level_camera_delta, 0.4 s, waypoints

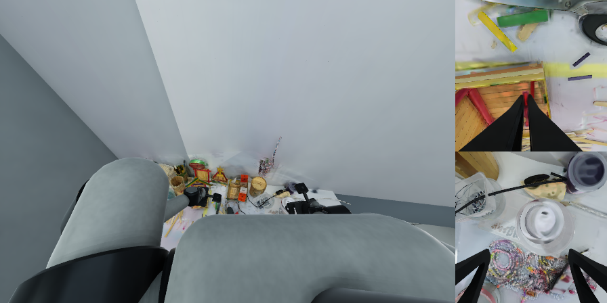R 336 644 239, -8 89 44, 98 0 18, 89. L -143 741 305, -1 100 6, -13 6 -99, 5. Base. Camera 788, 0 72 69, 100 0 0

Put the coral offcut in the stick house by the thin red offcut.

R500500500 L504519497499501500497 B500500500
